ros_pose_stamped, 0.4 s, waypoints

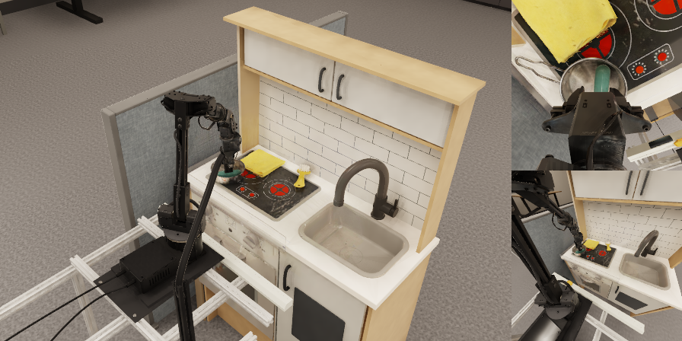R 273 156 45, 3 1 -100, -51 -86 -3, 37. Camera -480 -736 887, 56 58 -60, 72 -70 0
pose: {position: {x: 0.2725, y: 0.1561, z: 0.0449}, orientation: {x: -0.965, y: 0.262, z: -0.014, w: 0.010}}
gripper: {position: 0.0368}

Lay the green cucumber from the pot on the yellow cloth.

pose: {position: {x: 0.2711, y: 0.1552, z: 0.0186}, orientation: {x: -0.966, y: 0.258, z: -0.005, w: 0.001}}
gripper: {position: 0.0340}
